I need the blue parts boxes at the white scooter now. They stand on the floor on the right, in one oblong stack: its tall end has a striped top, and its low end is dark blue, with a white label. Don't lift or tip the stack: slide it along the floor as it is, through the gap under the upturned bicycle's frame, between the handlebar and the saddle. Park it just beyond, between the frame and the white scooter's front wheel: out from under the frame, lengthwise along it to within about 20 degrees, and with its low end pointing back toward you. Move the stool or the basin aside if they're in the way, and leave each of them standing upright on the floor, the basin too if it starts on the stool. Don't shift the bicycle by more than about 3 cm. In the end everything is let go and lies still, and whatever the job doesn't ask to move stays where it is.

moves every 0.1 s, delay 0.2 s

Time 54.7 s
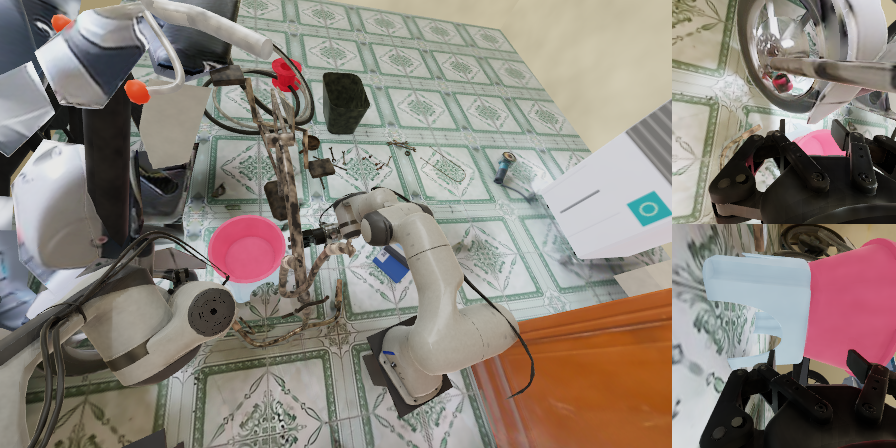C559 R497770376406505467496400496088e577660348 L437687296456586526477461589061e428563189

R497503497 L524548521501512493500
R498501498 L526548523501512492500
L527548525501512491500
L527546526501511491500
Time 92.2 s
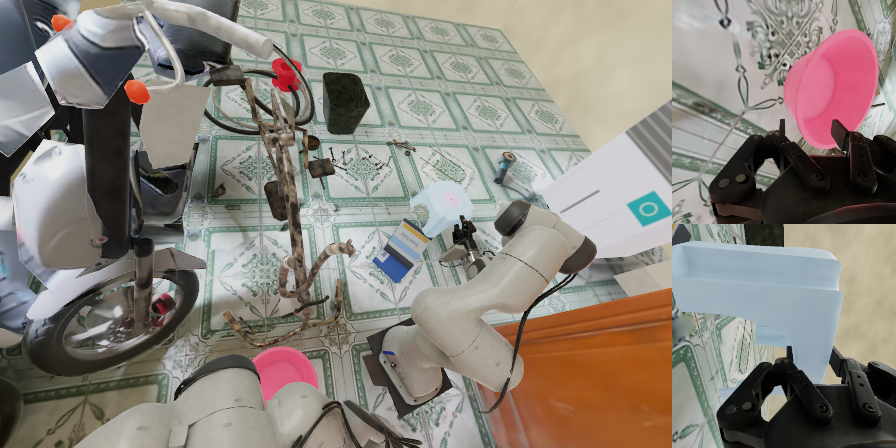C559 R693737409497501600500400501049e656624328 L536759213462586534436449557061e486620235

R540507490498513501490
R546509489498514501490
R536509490498511501490
R536515490498511501490
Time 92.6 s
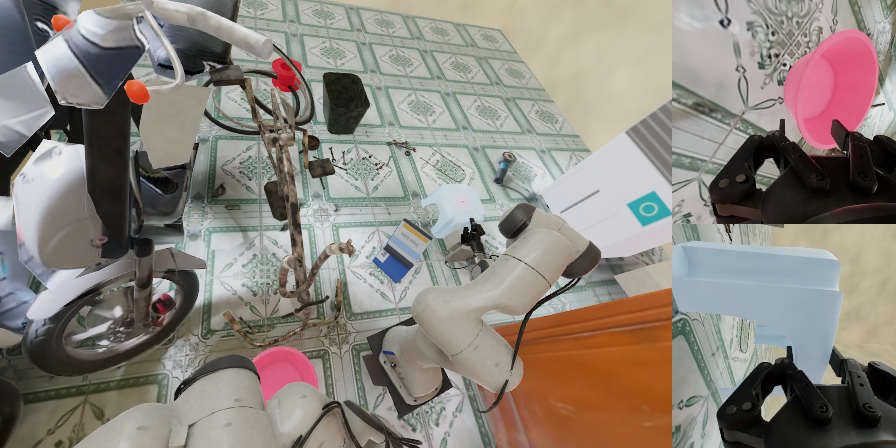C559 R705737407508501600500400501049e658625326 L536759213462586534436449557061e486620235

R538521490498511501490
R539525490498512501490
R537534490498511500490
R534541491498510500490
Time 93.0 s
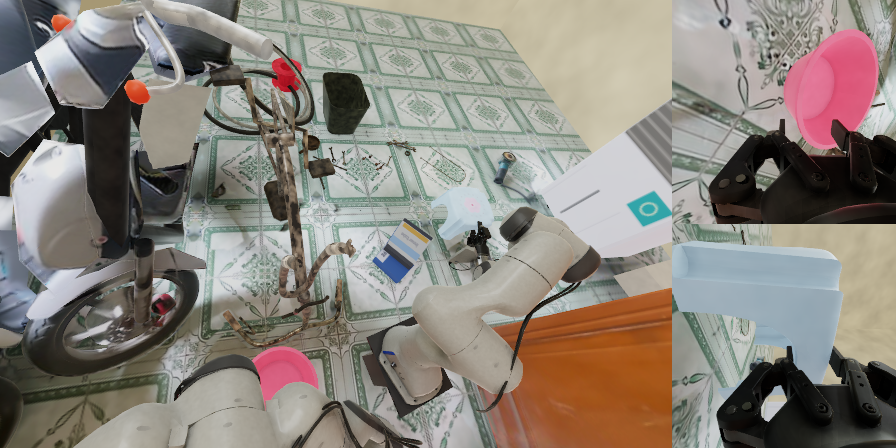C559 R714739405517501599500400501049e660628325 L536759213462586534436449557061e486620235

R528539493498508500490
R522545495498506500490
R518549496498505500490
R514541497498504500490
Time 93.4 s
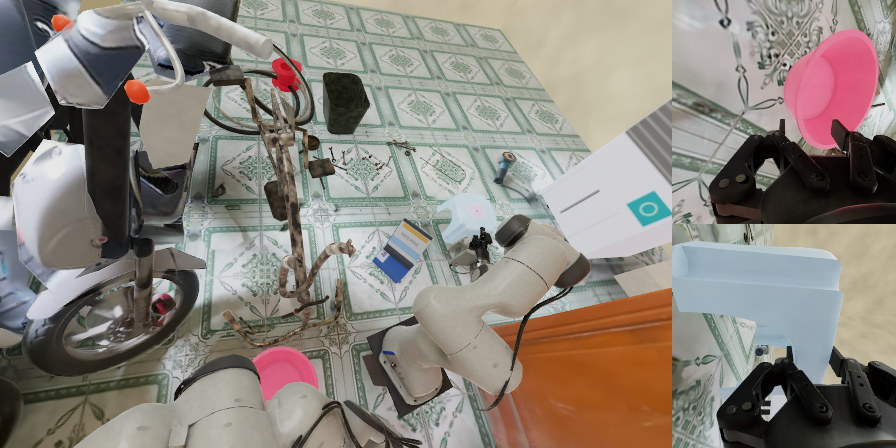C559 R722750403525501597501400501049e663637324 L536759213462586534436449557061e486620235

R511542498498503500490e509538488
R509539498498503500490e508536487
R509536498498503499490
R508528498
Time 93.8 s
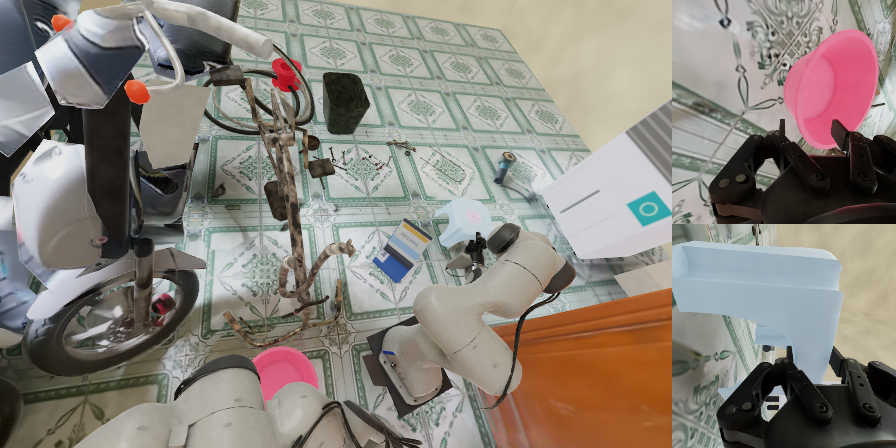C559 R724760403528502596502400501049e664648323 L536759213462586534436449557061e486620235

R506526498498501498490
R506523498498501498490
R505521498497501498490
R505520498497501498490
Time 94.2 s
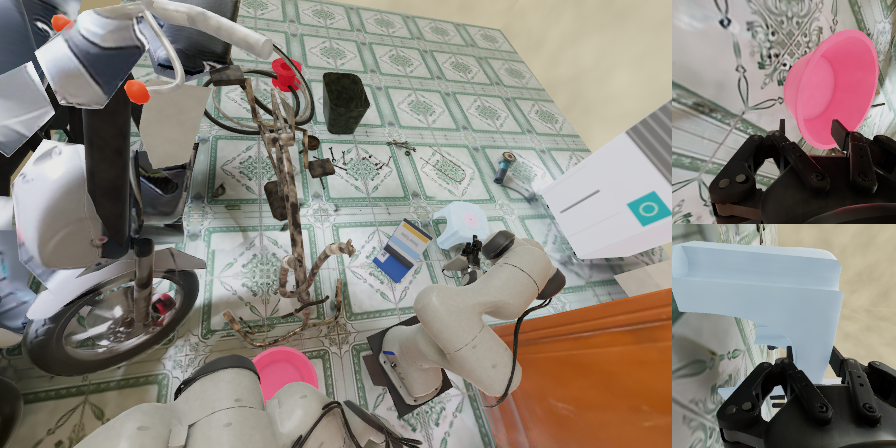C559 R725766403528501596503400500049e664654321 L536759213462586534436449557061e486620235

R505518498497501499490e505514489
R505517497497501499490e506513488
R505517497498501499490
R504516496497500498490
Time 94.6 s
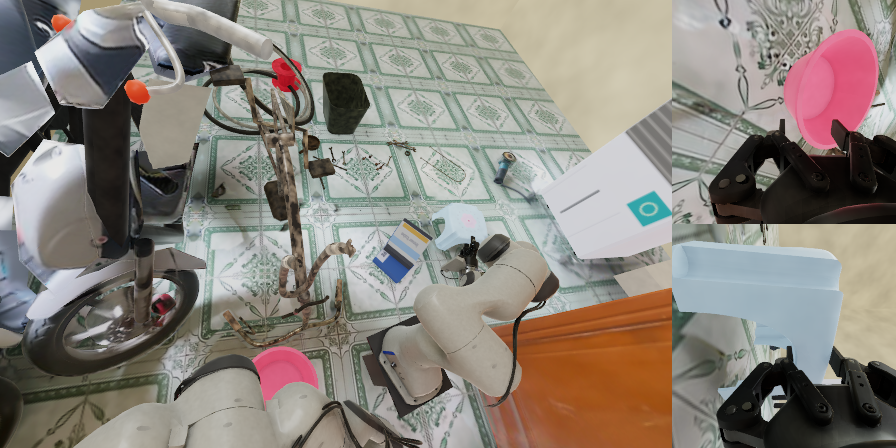C559 R725770403528501596503400501049e664659321 L536759213462586534436449557061e486620235

R503514496497500498490
R502511497497500498490
R501508498497500498490
R501507498497500498490
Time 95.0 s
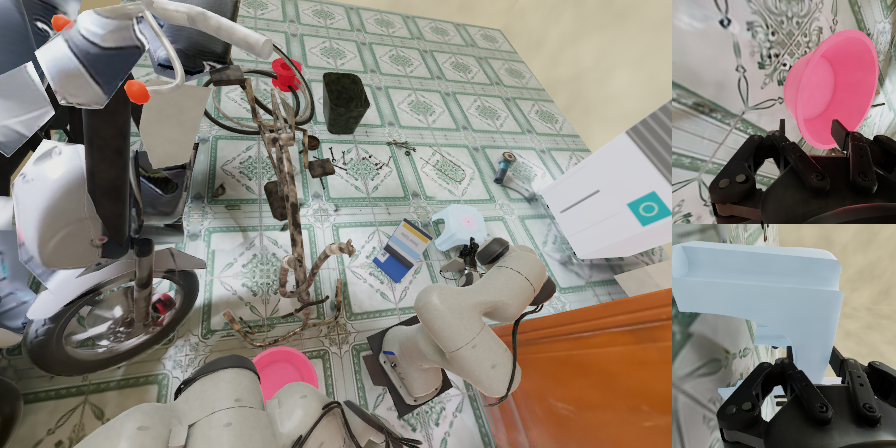C559 R726773403529501596503400500049e665662319 L536759213462586534436449557061e486620235

R501506497497500498490
R501507496496500498490
R501505496497500498490
R501503497
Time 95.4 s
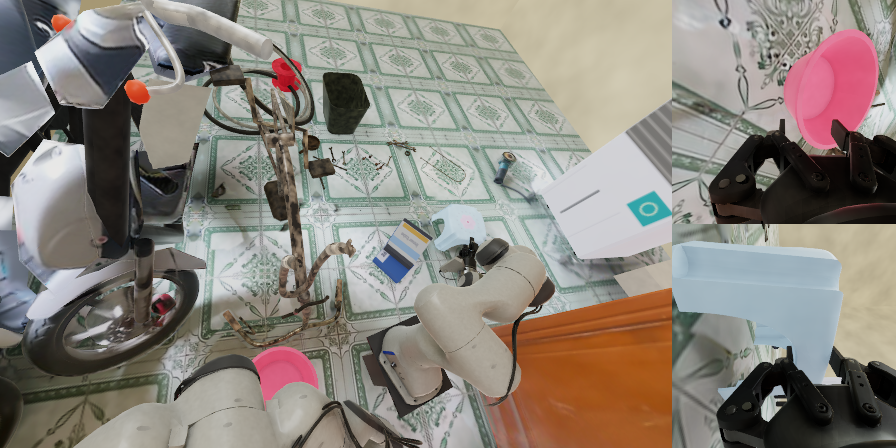C559 R726774403529502596502400501049e665662319 L536759213462586534436449557061e486620235

hold
hold
R498500501
R498500501
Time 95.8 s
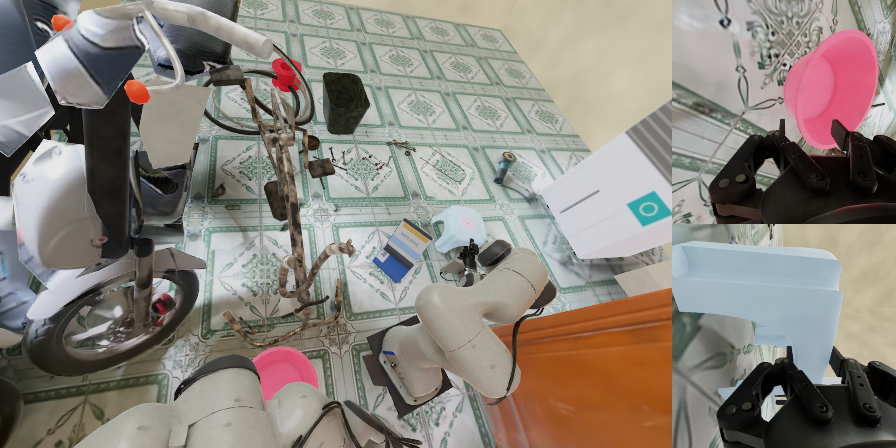C559 R726775402530503595501400503049e665662318 L536759213462586534436449557061e486620235

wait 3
R499503500
R499505500
R499505500500499500539
R500504501500499500539
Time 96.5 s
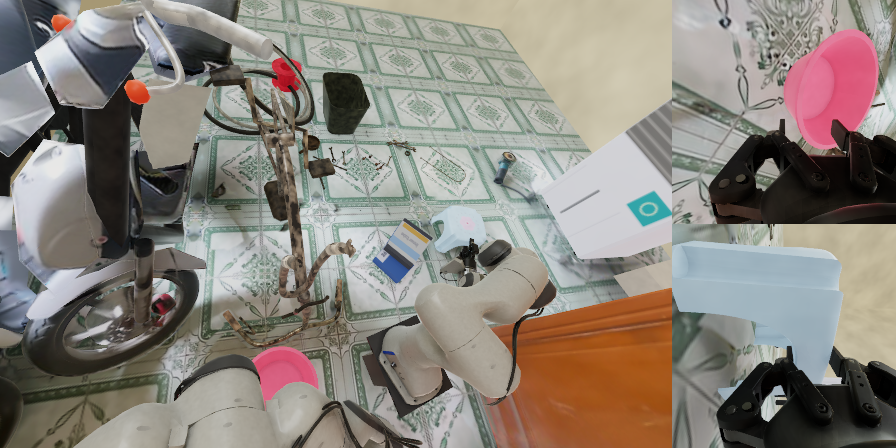C559 R726775402530503595501400503049e665662318 L536759213462586534436449557061e486620235

R500503501500499500539
R500504500500500500532
R498506499500500501523
R497507498499500501515
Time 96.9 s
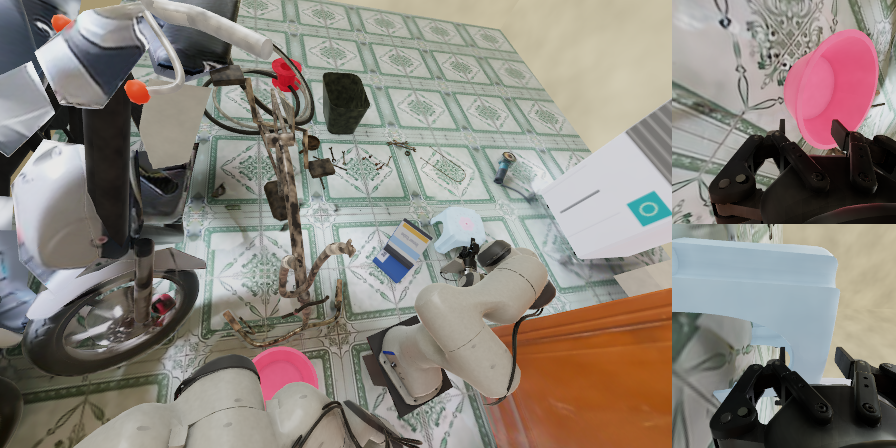C559 R727774403529502596500400502073e665663318 L536759213462586534436449557061e486620235

R497506498499500501506
R498504499
R500502500
hold
